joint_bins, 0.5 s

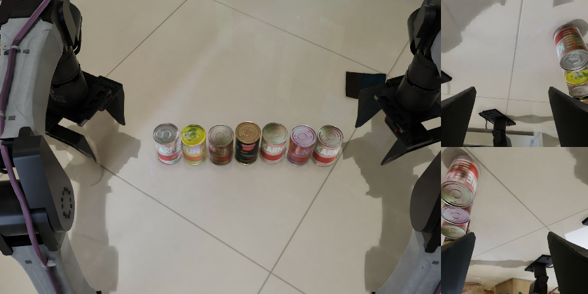R joints -9 107 106 -92 0 60, 316 -249 177, -5 1 -100, -94 -35 4, 83. L joints 6 107 107 -92 1 -58, 318 230 181, -4 -1 -100, 89 -45 -3, 84. Camera -102 21 806, 54 0 -84, 1 -100 0

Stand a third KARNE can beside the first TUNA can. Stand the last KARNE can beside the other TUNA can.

128 128 128 129 128 128 246 128 128 128 128 128 128 245
